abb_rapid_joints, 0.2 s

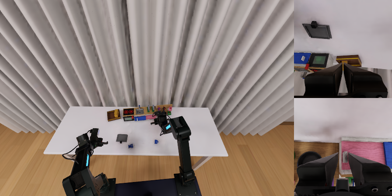R joints 11 129 58 35 1 0, 507 -139 46, 79 17 -59, -20 98 1, 18. L joints 27 69 31 -18 27 25, 285 312 154, 64 -18 -74, 14 98 -12, 0. Camera -112 -5 1016, 68 -4 -73, -6 -100 0
T_ROB_R: MoveAbsJ [11.3,128.9,57.7,35.2,0.6,0.1], vmax, fine, tool0;
T_ROB_R: g_MoveTo 18.2;
T_ROB_L: MoveAbsJ [27.0,69.2,30.9,-17.5,27.0,25.0], vmax, fine, tool0;
T_ROB_L: g_MoveTo 0.0;

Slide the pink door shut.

T_ROB_R: MoveAbsJ [11.2,128.5,57.6,35.6,0.9,-0.4], vmax, fine, tool0;
T_ROB_R: g_MoveTo 18.1;
